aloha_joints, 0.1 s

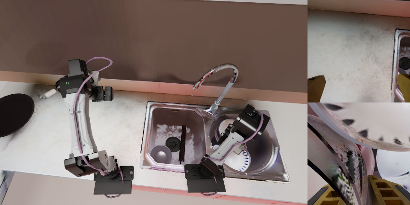R joints -45 114 32 6 0 90, 194 -423 105, 16 -16 -97, -69 69 -23, 17. L joints 13 78 99 -84 7 10, 276 272 521, 47 -2 -88, 1 -100 2, 94. Camera -169 27 1145, 54 -1 -84, -2 -100 -1
[0.224, 1.360, 1.723, -1.464, 0.115, 0.181, 1.00, -0.783, 1.995, 0.550, 0.103, -0.002, 1.571, 0.18]

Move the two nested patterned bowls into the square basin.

[0.224, 1.360, 1.723, -1.464, 0.115, 0.181, 1.00, -0.780, 1.956, 0.556, 0.066, 0.003, 1.572, 0.00]
